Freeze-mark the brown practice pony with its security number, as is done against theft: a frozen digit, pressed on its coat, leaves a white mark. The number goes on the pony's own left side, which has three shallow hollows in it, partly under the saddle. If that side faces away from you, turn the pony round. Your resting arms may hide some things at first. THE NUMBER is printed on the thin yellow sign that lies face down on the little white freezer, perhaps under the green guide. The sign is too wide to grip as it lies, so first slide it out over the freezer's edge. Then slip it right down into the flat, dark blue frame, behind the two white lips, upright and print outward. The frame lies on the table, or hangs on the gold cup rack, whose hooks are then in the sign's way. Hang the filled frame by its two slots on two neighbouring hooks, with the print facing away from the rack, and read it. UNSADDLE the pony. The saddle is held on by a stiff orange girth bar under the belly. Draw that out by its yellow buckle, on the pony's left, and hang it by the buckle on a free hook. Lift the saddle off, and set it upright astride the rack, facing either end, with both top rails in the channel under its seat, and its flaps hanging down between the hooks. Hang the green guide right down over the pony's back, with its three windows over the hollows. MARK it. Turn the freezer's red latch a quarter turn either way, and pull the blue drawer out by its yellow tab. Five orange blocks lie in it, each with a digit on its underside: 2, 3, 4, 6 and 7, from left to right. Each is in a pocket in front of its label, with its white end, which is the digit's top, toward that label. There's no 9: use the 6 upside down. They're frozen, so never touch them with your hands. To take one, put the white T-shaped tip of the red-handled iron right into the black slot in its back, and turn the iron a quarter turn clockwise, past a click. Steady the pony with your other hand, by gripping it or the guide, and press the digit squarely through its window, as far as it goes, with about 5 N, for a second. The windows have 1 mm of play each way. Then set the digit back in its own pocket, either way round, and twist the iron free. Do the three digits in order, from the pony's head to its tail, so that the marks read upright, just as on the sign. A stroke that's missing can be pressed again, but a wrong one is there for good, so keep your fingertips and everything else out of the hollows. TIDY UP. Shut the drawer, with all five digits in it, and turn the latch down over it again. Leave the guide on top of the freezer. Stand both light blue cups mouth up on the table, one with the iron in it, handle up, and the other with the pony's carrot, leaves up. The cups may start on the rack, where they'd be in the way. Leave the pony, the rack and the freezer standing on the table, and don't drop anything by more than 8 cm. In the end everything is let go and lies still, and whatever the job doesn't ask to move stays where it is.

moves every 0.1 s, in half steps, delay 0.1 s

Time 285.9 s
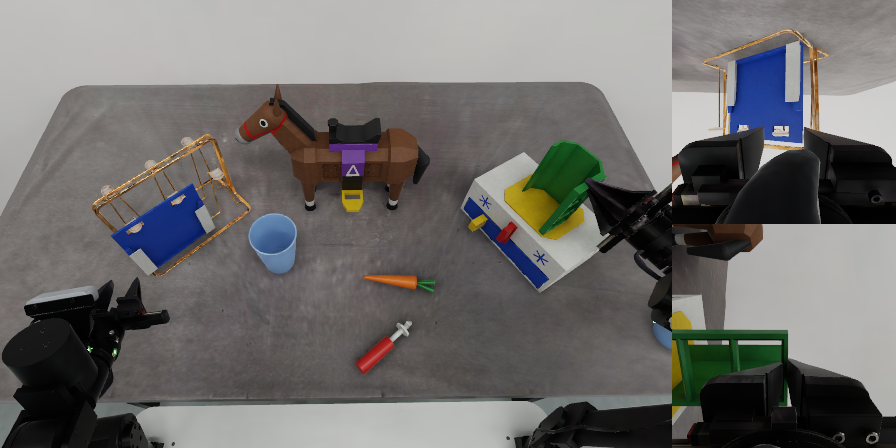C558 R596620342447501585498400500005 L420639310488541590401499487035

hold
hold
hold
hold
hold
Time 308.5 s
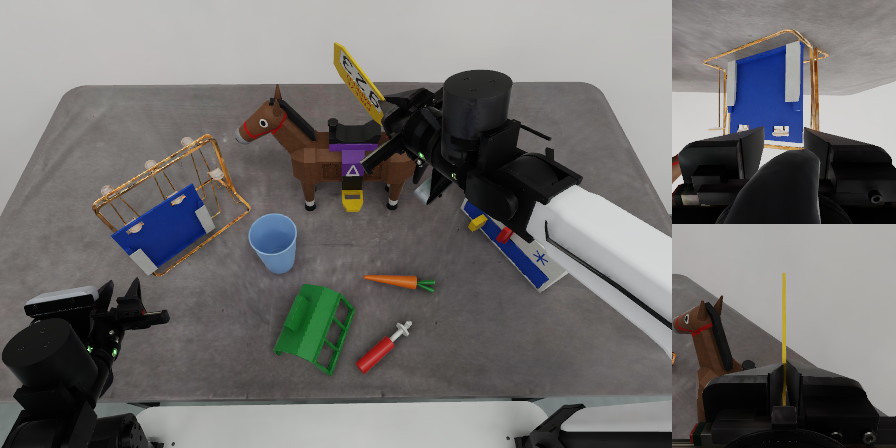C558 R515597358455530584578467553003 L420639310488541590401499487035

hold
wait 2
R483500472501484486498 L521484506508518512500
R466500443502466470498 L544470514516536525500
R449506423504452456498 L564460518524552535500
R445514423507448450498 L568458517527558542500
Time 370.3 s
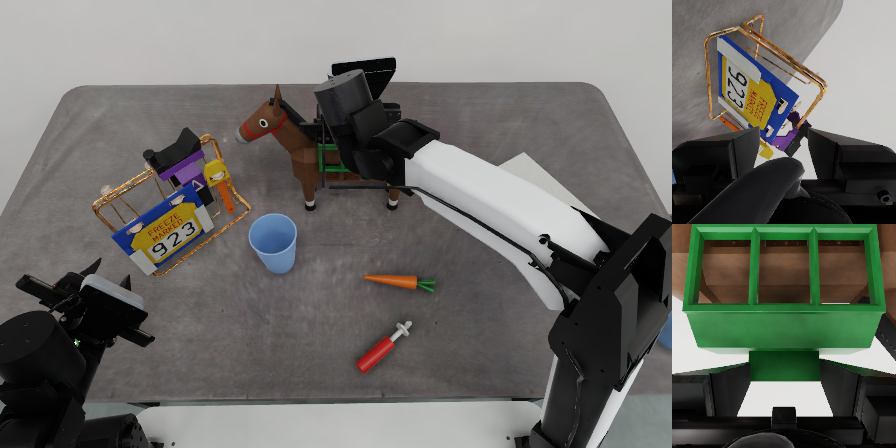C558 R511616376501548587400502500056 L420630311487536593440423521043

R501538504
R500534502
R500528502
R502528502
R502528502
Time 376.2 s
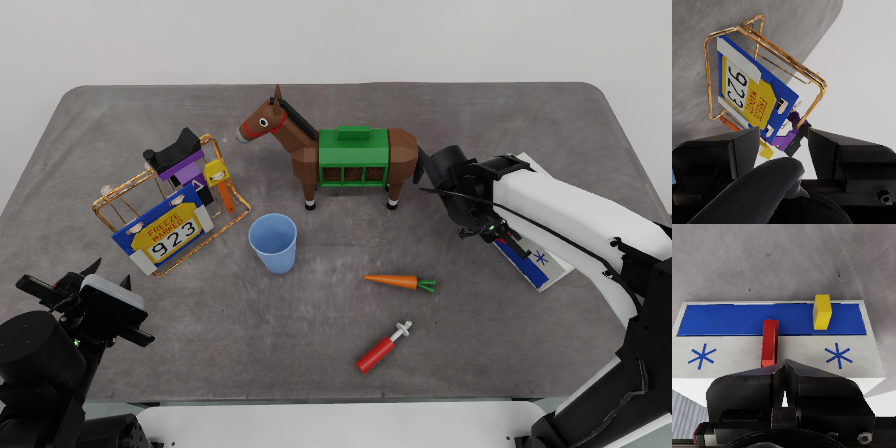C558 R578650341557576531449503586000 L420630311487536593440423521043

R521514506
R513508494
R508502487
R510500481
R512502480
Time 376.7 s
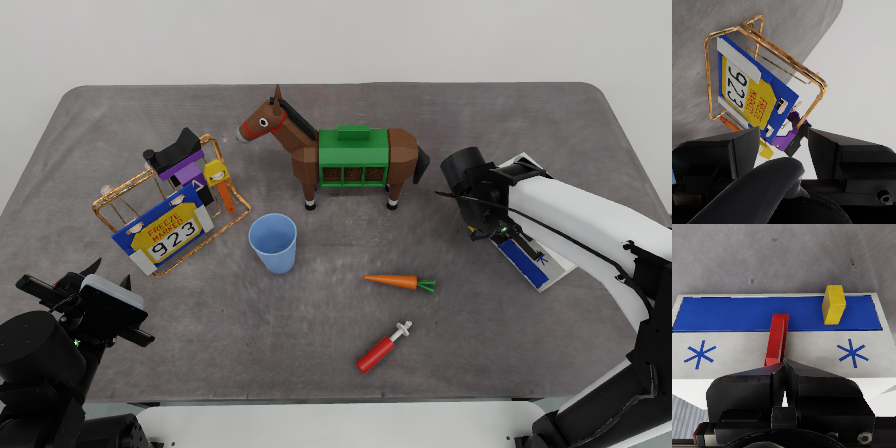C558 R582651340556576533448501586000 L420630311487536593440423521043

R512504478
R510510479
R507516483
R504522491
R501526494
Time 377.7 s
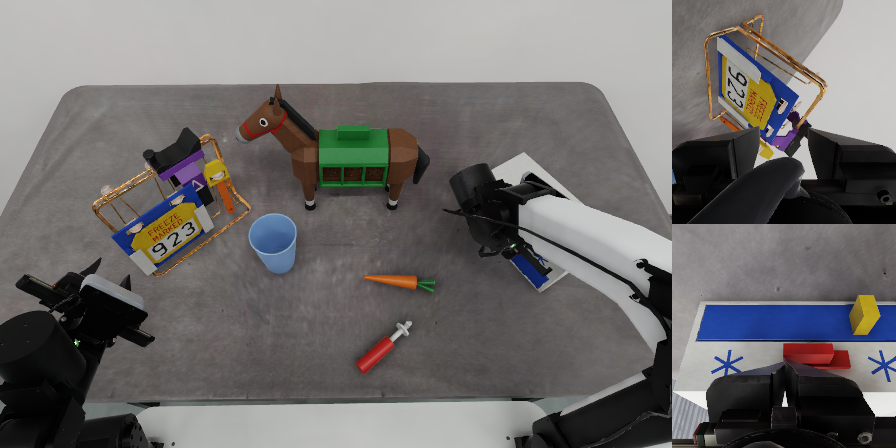C558 R583652334557576532448503585000 L420630311487536593440423521043

R471464482
R484478489
R493490497
hold
R499498504
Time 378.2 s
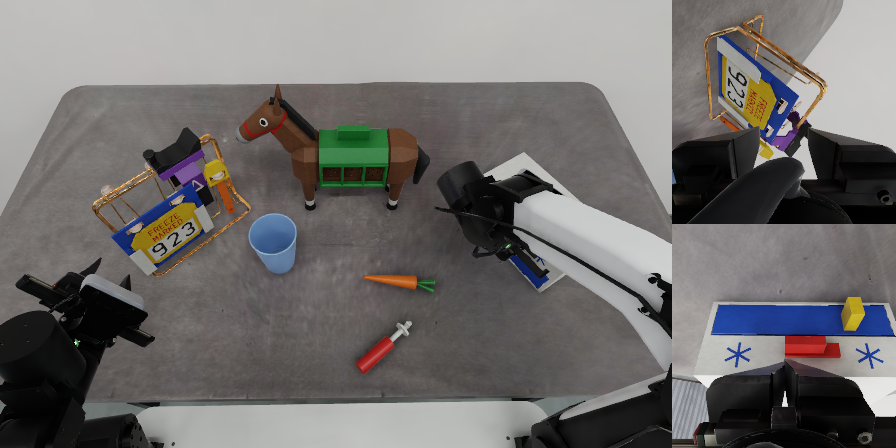C558 R579648332556576531448503585000 L420630311487536593440423521043

R499498504
R497498504
R497498504
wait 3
R479514516502498502515
R460530531502498502515
R458532531502498502511
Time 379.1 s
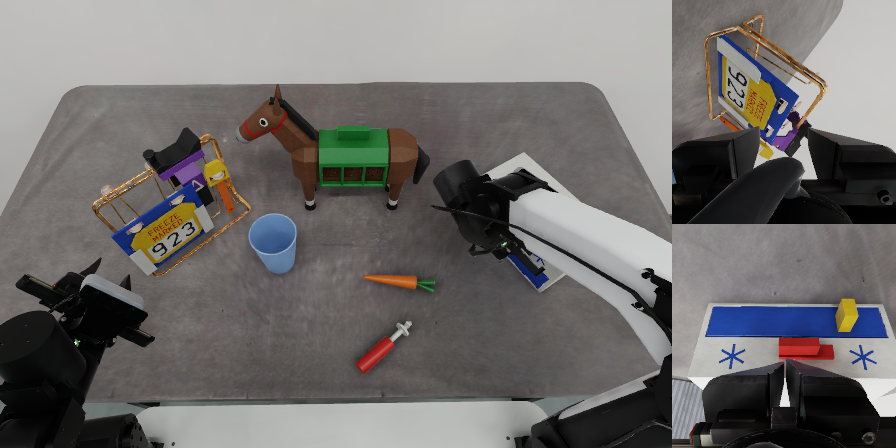C558 R577649334556576532447503585008 L420630311487536593440423521043

R466536538500500502517
R473540548500500502516
R477540545500500502509
R492532541500500500510
R503528537500502500509
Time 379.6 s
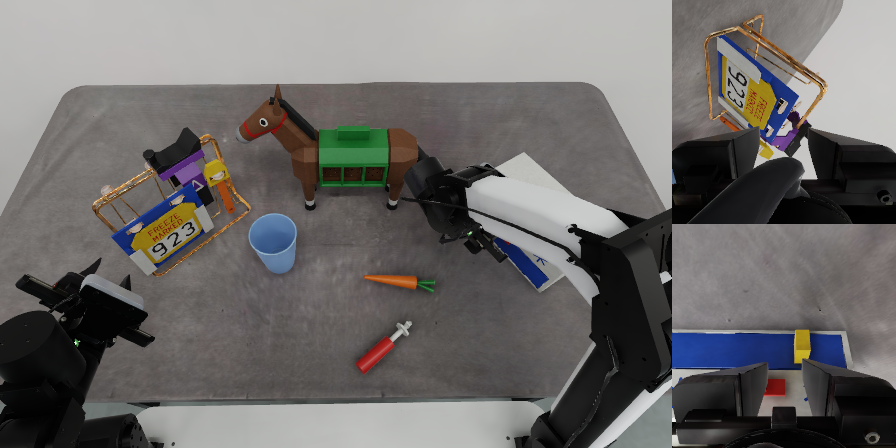C558 R570658344555577533447502584031 L420630311487536593440423521043

R505520525500500500505
R511520516
R512520512
R515524509
R510520502
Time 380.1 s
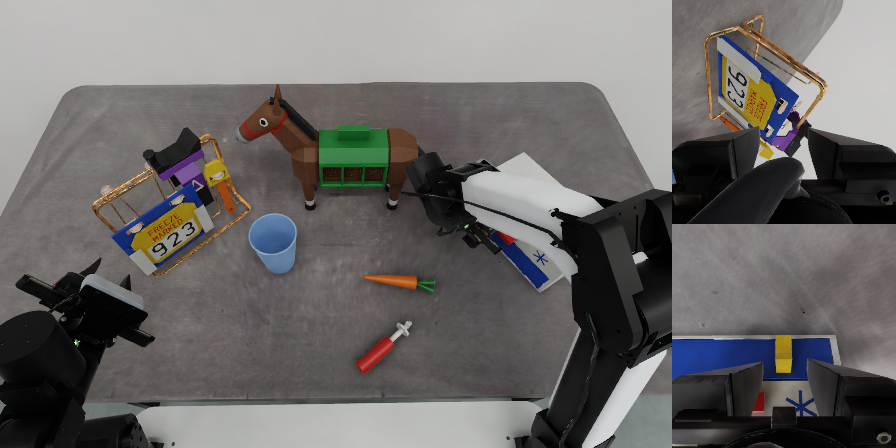C558 R572662349556576533447501585038 L420630311487536593440423521043

R508518500
R508518501
R510520502
R508520500
R508520500
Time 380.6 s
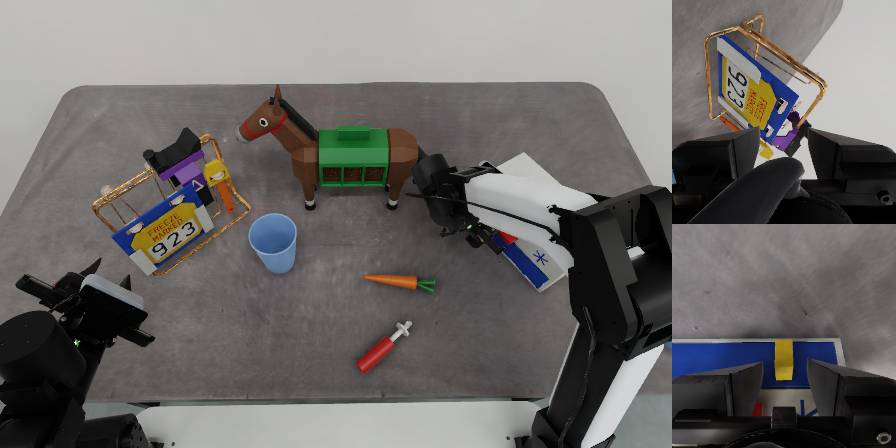C558 R574665351556576533447501585038 L420630311487536593440423521043

R504516499
R503512496
R501510494
R501510494496500501463
R501510494496500501463
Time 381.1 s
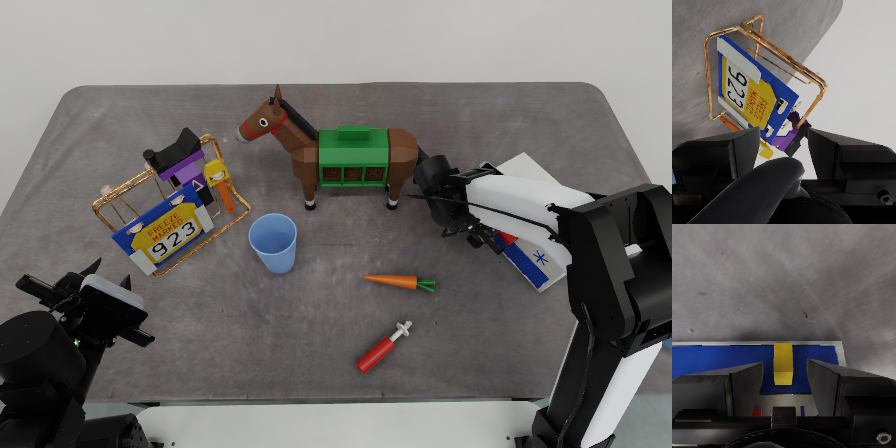C558 R575666351556576534447501585031 L420630311487536593440423521043

R501508494496500501476
R501506496498500502487
R499506496498500502487
R499506496498500502487
R499506496
R498504498
R498504498
R499504496
R498504498
R500504498
R500504498
R498504498
R480504486
R462504475
R450504464
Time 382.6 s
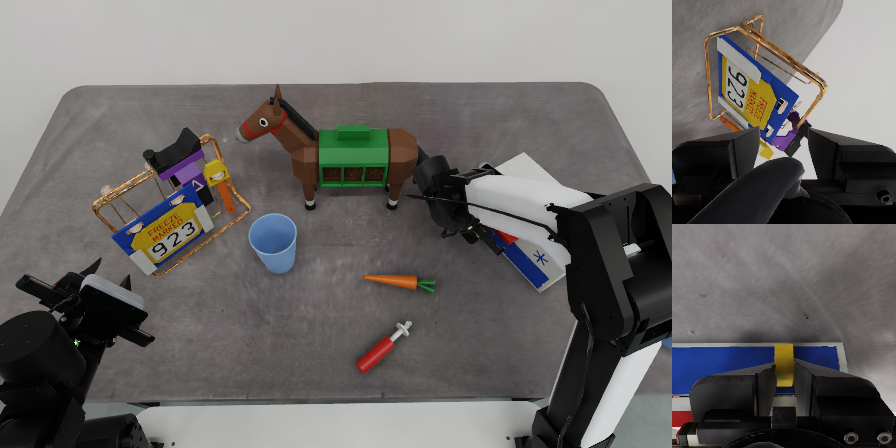C558 R574667350556576533447501585014 L420630311487536593440423521043

R446504463
R446504463
R446504463
R464504475
R470504478
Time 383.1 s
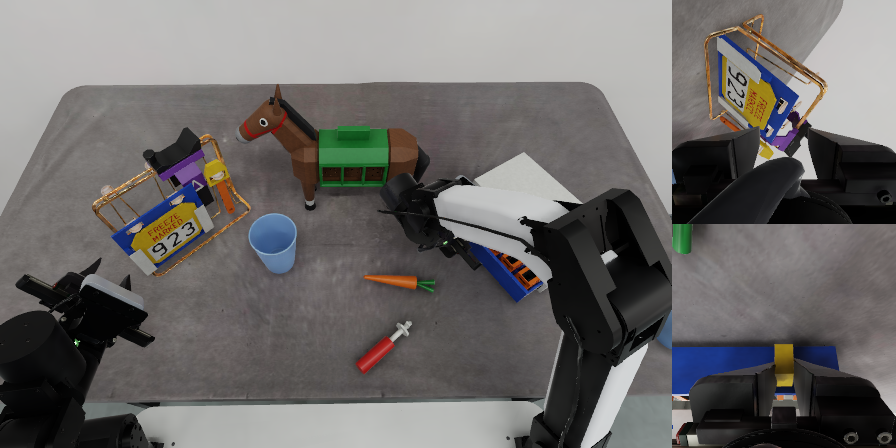C558 R563667344556576534447501585014 L420630311487536593440423521043

R470504478
R464504475
R473504481
R479504484
R481504484
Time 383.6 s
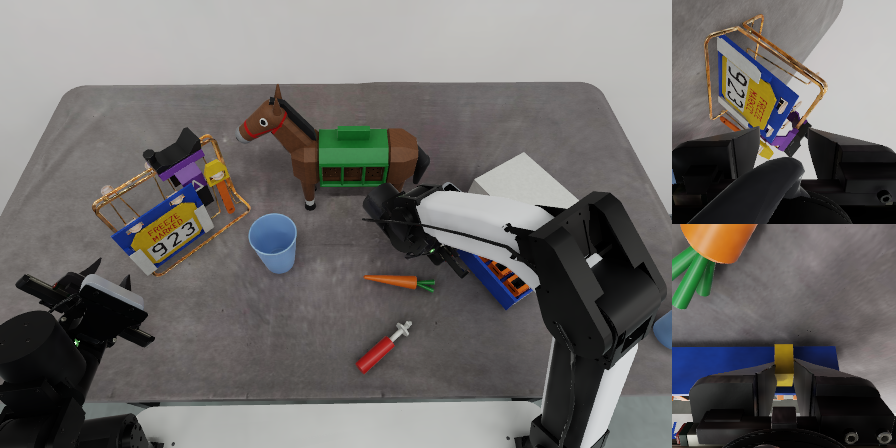C558 R557667340556575534447501585014 L420630311487536593440423521043

R479504484
R481504484
R481504484
R481504484
R482504486
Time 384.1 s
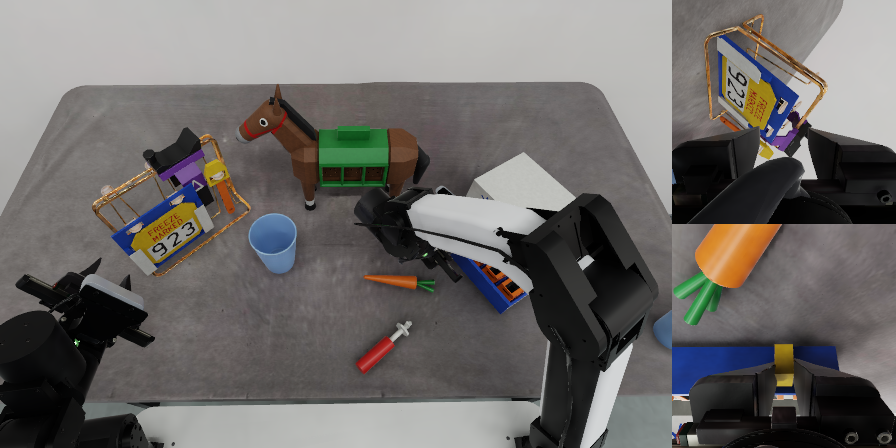C558 R554667338556575534447501585014 L420630311487536593440423521043

R488504490
R491504492
R493504493
R493504493
R493504493
R493504493
R493504493
R493504493
R493504493497500504525 L540516505485514491500
R493504493497500504525 L580532507471528480500
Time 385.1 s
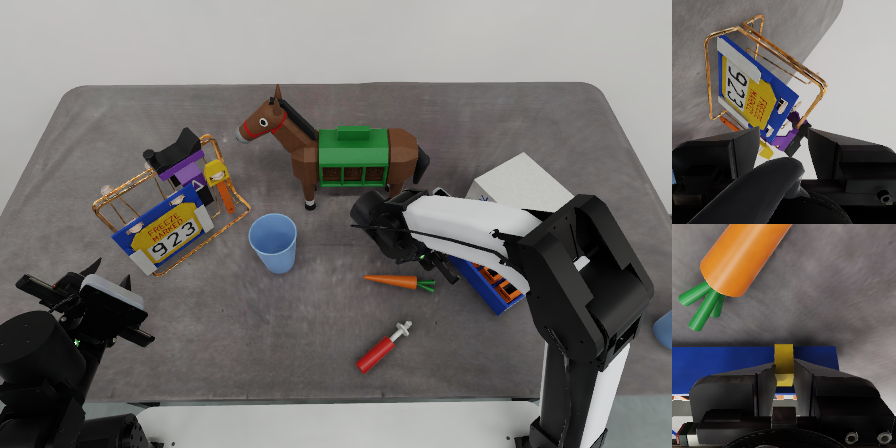C558 R553667338556576533447502585016 L421631311488537592440424523043

R480474486498498502520 L616542499454534473500
R474436489504498501500 L628544491444532471500
R477406492498486524500 L630544482435522478500
R494394497490476545500 L627544473430516485500
R509398506487464557500 L627542465429508497500
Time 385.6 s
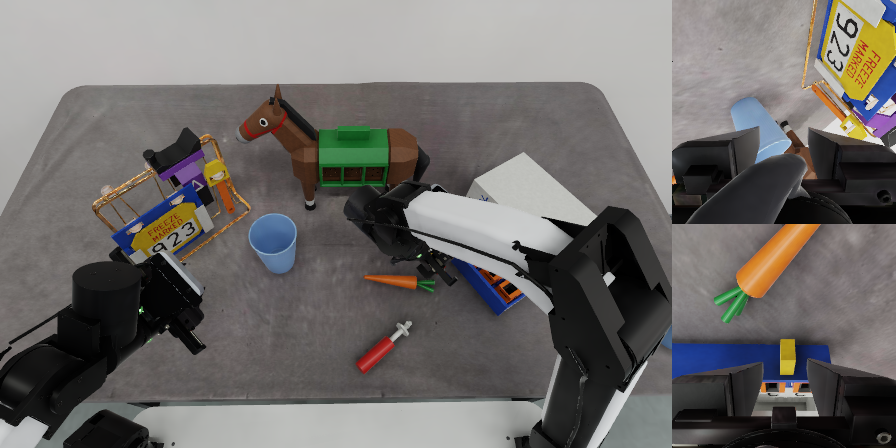C558 R548655334539586531442497582038 L453640310522574564441458569043

R512416502485456560500 L625540460428502505500
R510428500486450563506 L623538460435494512500
R506432499488448565506 L621538460442490516500
R507436497492450564506 L621540460452488517500
R505438497494454562500 L621540462458486519500
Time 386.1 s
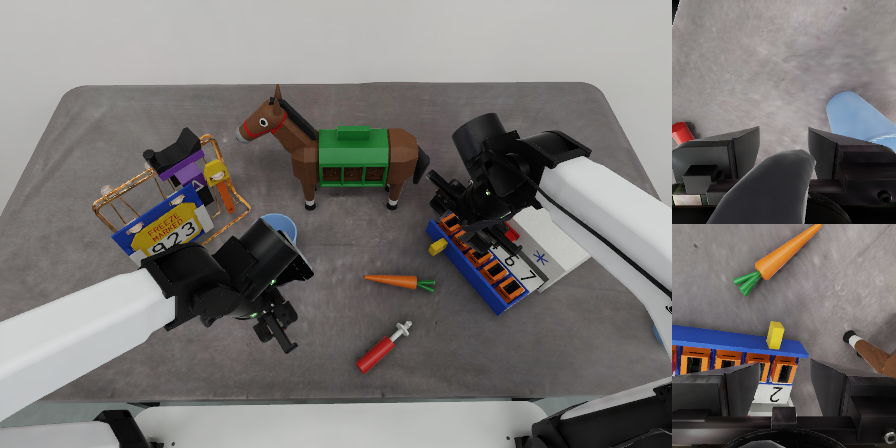C558 R551641333487597522428475565043 L481648304515596525444488582043

R502446498499462551500 L621540462468488518505
R502456498501470539500 L621540462475488516505
R500472500505480519500 L613542462481490513500
R501482506507490507500 L606544465484490511500
R502488509508496500500 L583538469488492510500
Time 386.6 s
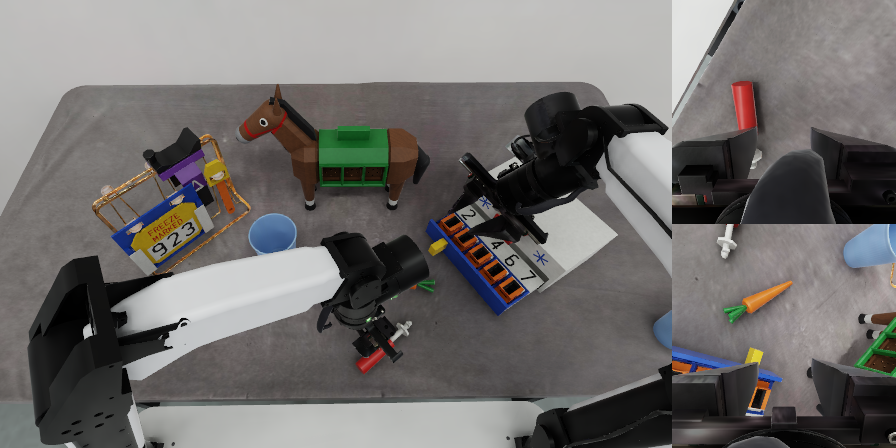C558 R551634331452587510428455553045 L512657297505600506439498579047

R504490511509498498500 L564534473492494509500
R506490511509498498500 L530520483497496507500
R506490511511498498500 L506512491497498506500
R504494509509500498500 L492508499
R503496507 L494508499
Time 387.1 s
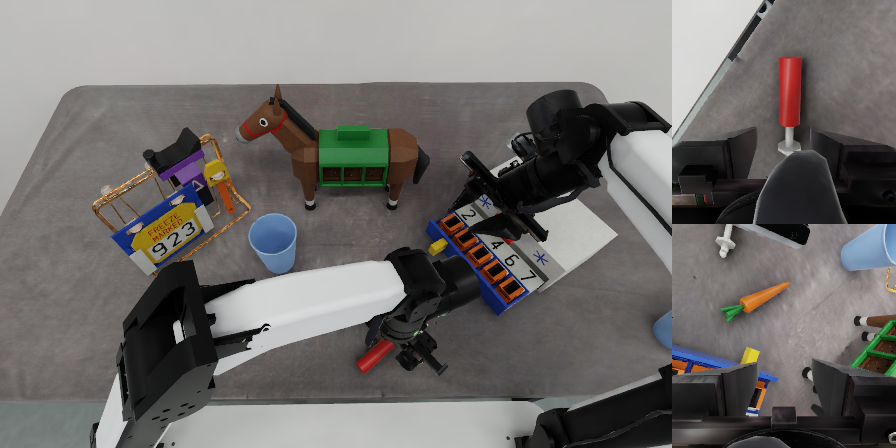C558 R551633331452587511428453551045 L524661293502600502436500577047

R503500505 L494508499
L494508499
L494506499
L496504499
hold
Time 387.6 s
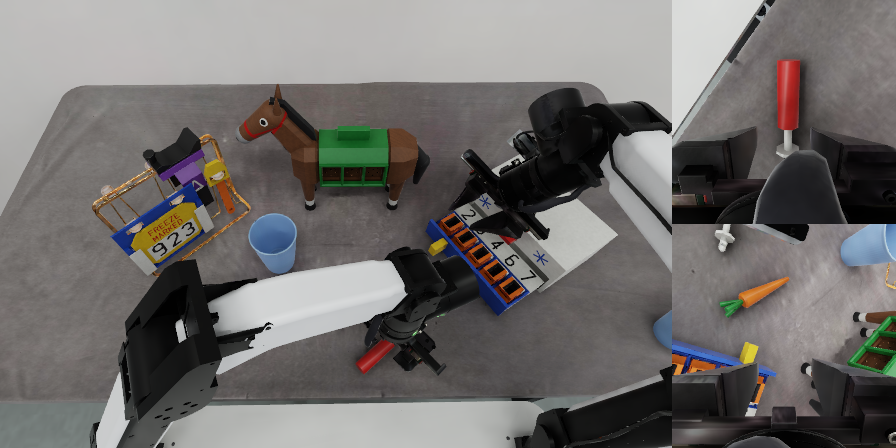C558 R551632332453587513427453550045 L523662292501600501436499577047

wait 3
L500516500
L500530500
L502534502500502500500
L506522503
L506518503
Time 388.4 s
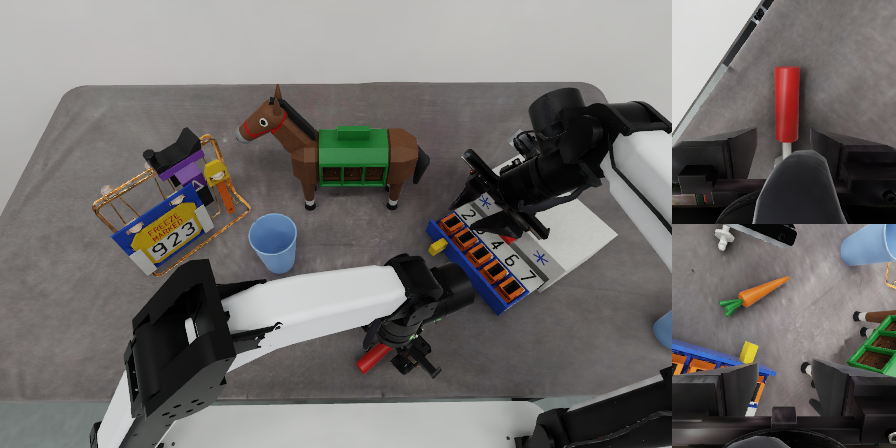C558 R551632332453587513427453550045 L522667292499600500436499577047

L504516501
L504516501
L504516503
L504516503
L504516503
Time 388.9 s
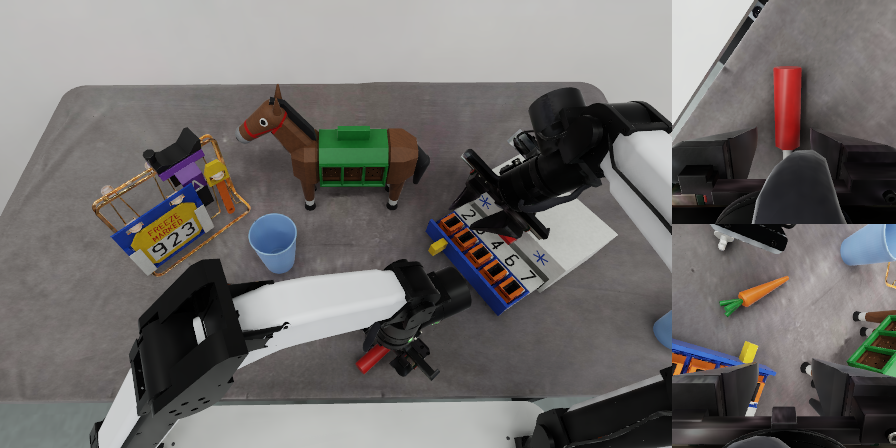C558 R551632332453587513427453550045 L523671292499600501437499577047

L504508501
L502504500
L502500500502500498460
L504500501502500498460
L504498503502500498467
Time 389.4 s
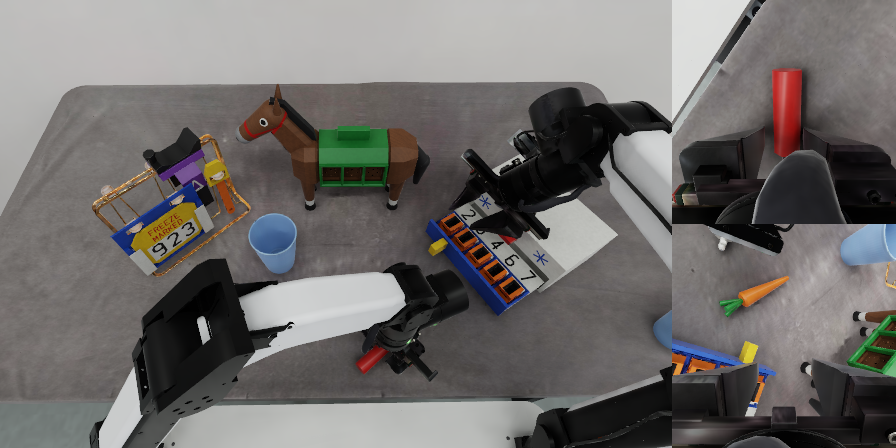C558 R551632332453587513427453550045 L522672292499600501437499577022

L504498503500500498479
L504498501500500498479
L504498501500500498479
L504498501
L504498501
L504498501
L504498501
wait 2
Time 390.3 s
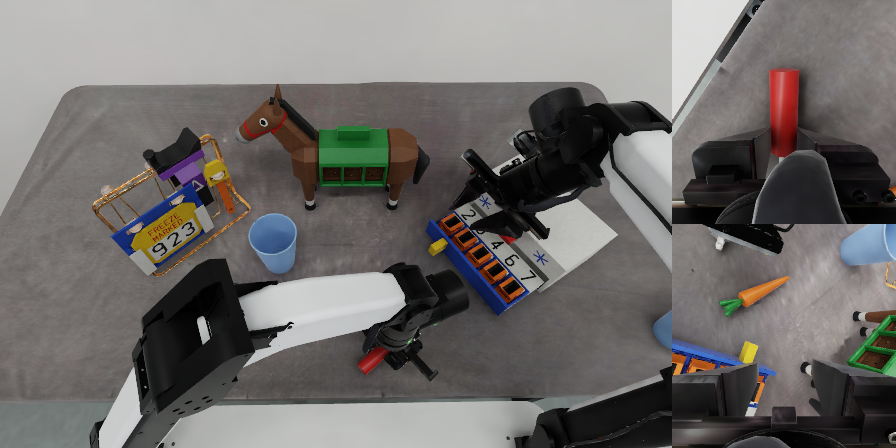C558 R551632332453587513427453550045 L523672292500600501437499577022

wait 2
R496496487498500498500 L498470500
R497492475497500495500 L498442500
R496494477 L498428502499488494490
R499502486 L497436504498476489490
R499506494 L504462511496454477490
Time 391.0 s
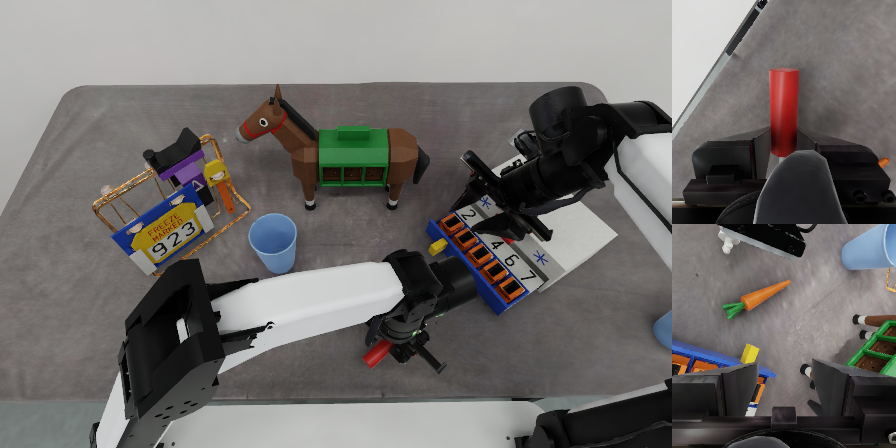C558 R551631330454588513426454549045 L524662293505600502434502575022

R499506494 L510480520496438469490
R499506494 L522490526495430462490
R501504496 L529490530494430458490
R500502498 L530488534492430456490
L531488538492430456490
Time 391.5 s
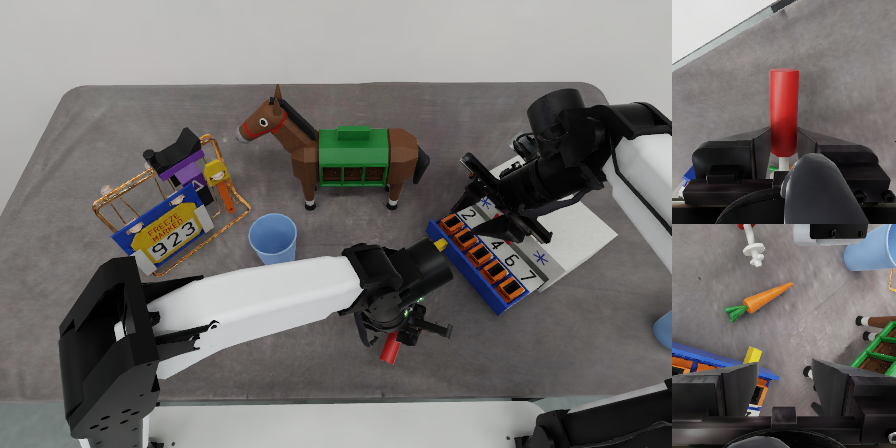C558 R551631329454588512426455550045 L527657298529595506411525537022

L533488541492430456490
L533488543490430453490
L532486549488430453490
L529484554488430453490
L526484558489430451490
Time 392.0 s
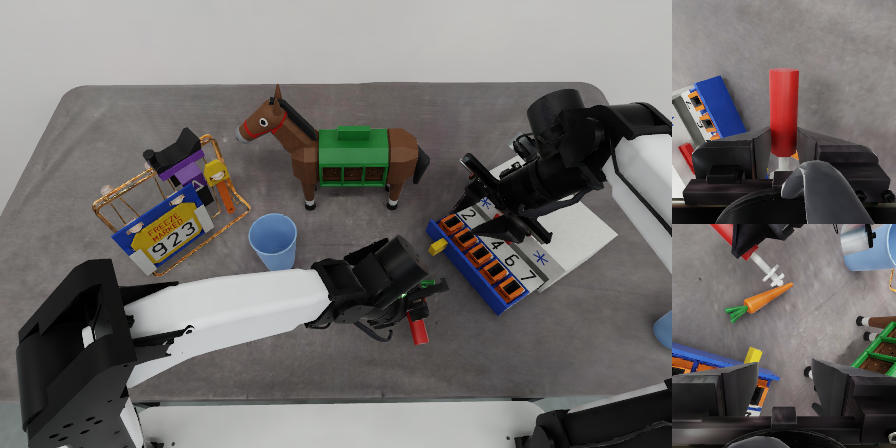C558 R551631329454588512426455550045 L534655307555580523421559482022

L523486559489432451490
L519486561487432449490
L517488560486434446490
L511490559486436446490
L509488561486438444490
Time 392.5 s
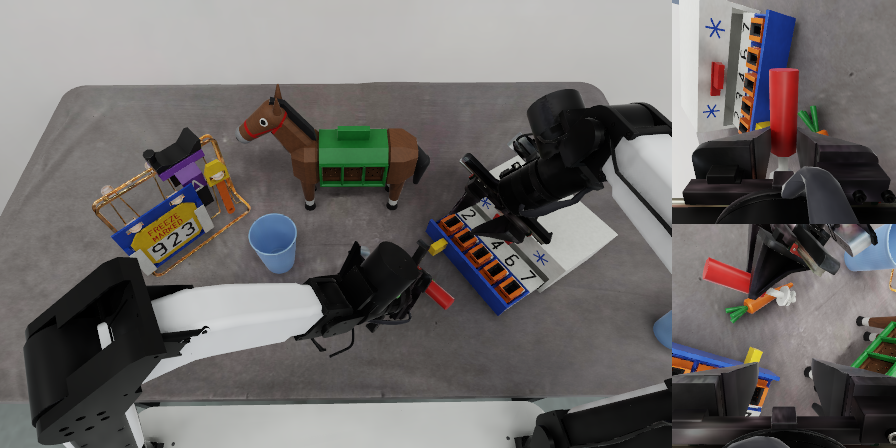C558 R551631329454588512426455550045 L538653318566560546468578446022

L505484558487440441490
L502484553485442438490
L501482549485444436490
L500480543486448434490
L500478535488452435490
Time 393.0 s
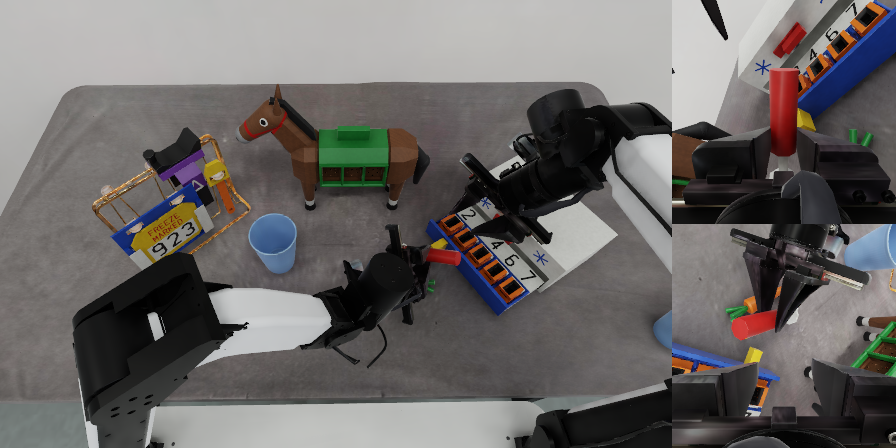C558 R551631329454588512426455550045 L540650328564537567524573436022

L499476528488456433490
L500476520491464441490
L501476514493472450490
L498486510495484471490
L497498506498492487490
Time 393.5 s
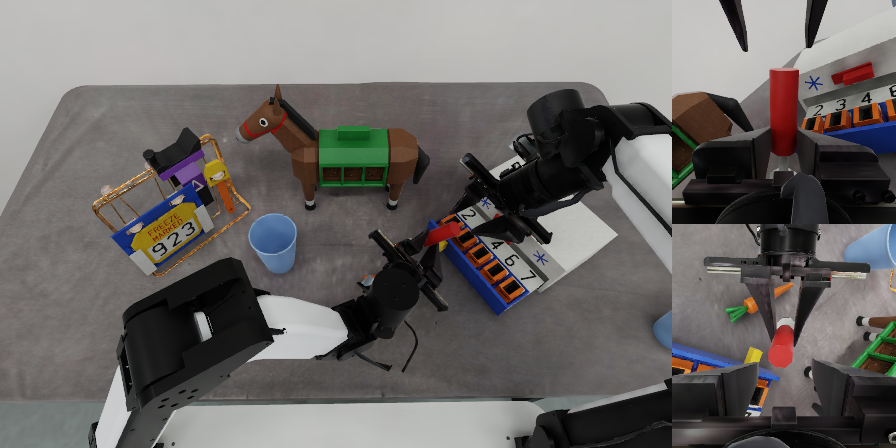C558 R551631329454588512426455550045 L541646332555516582568548445022

L495504503
L495506503
L498506502
L498508502
L498506502
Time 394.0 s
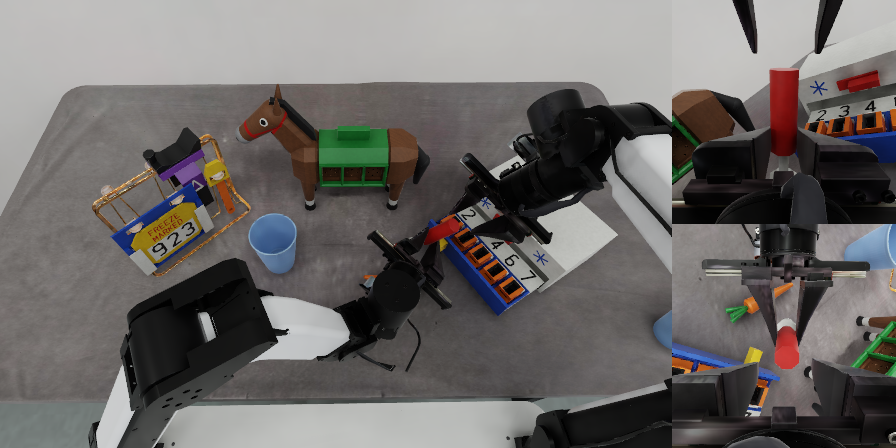C558 R551631329454588512426455550045 L541645333554515583571546446022

hold
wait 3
R491514502
R483530505
R485524505
R488520508
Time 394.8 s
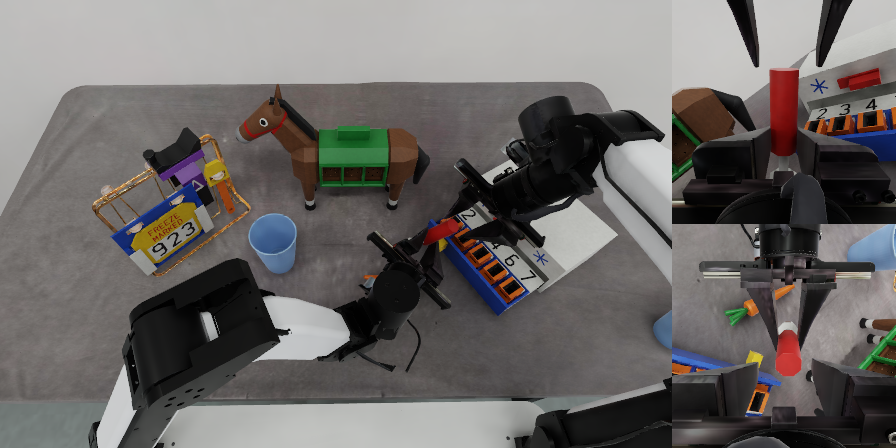C558 R549635329454588511426455551045 L541646333554515583571546446022

R489520506
R485522505
R489514504
R491510504
R493512505
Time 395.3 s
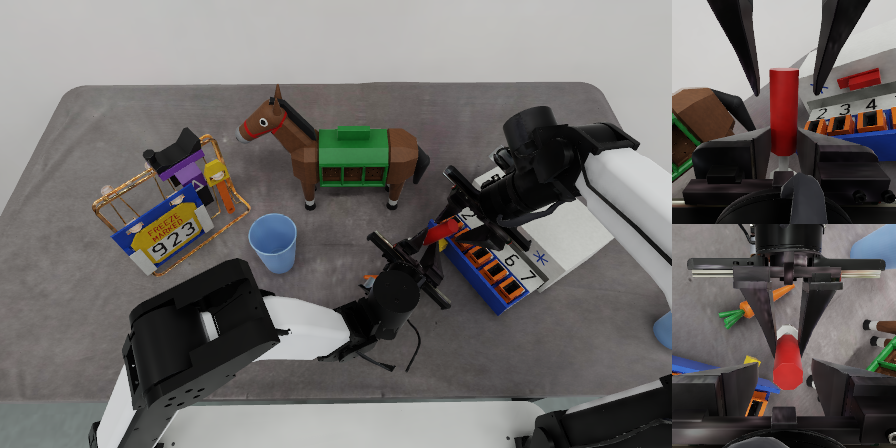C558 R547639330454588512426455551045 L541646333554515583571546446022

R491514504
R491514502
R491512502
R493508503
R495504503
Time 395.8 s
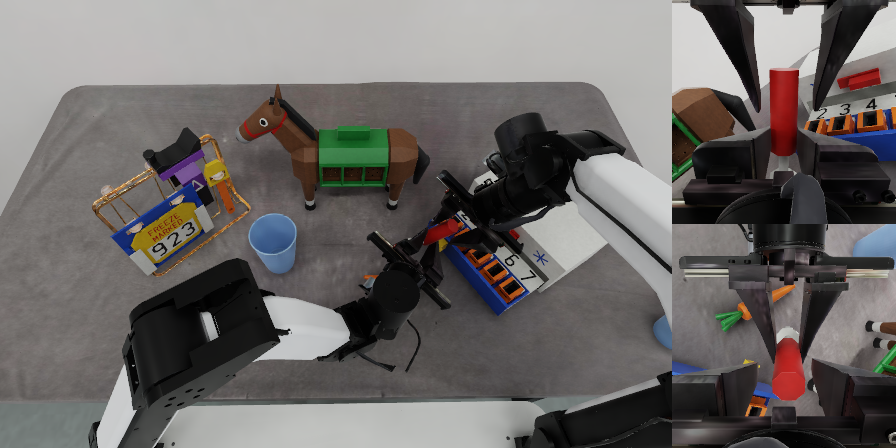C558 R545642331454588512426455551045 L541646333554515583571546446022

hold
R498500500500498498460
R498500500500498498460
R498500500498500500468
R500500500498500500479
